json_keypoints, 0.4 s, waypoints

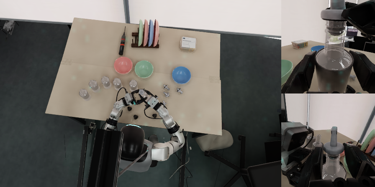R 321 -1 216, 57 82 4, 81 -57 17, 32. L 332 -9 160, 50 -84 18, -86 -51 4, 53. Camera -32 -43 1367, 29 4 -96, 15 -99 0
{"right": {"points": [252.8, -99.7, 210.9, 300.3, 13.6, 211.3, 342.2, -16.0, 220.1]}, "left": {"points": [271.3, 92.5, 138.3, 300.4, -27.3, 161.5, 363.3, 9.6, 158.7]}}

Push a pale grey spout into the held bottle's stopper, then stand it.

{"right": {"points": [252.7, -99.4, 209.3, 295.5, 17.1, 207.3, 346.9, -19.0, 217.5]}, "left": {"points": [270.8, 92.1, 138.2, 305.1, -24.6, 161.9, 358.1, 6.9, 159.9]}}
